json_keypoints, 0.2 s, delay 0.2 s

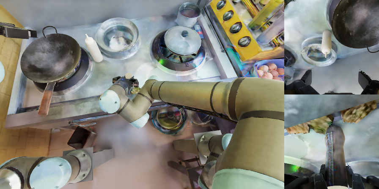R 424 41 127, 68 -21 -70, 29 96 -1, 41. L 498 380 427, 60 -30 -74, 45 89 0, 88. Camera 74 12 774, 35 -5 -94, -13 -99 0
{"right": {"points": [342.6, 66.6, 210.8, 415.1, 11.9, 126.8, 433.0, 70.1, 126.4]}, "left": {"points": [426.6, 416.6, 515.9, 522.8, 428.0, 426.9, 473.9, 332.1, 426.9]}}

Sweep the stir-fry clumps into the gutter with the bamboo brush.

{"right": {"points": [346.1, 67.4, 233.5, 424.4, 31.8, 149.2, 430.6, 51.7, 149.1]}, "left": {"points": [426.7, 416.7, 516.0, 522.8, 428.1, 427.0, 473.9, 332.2, 427.0]}}
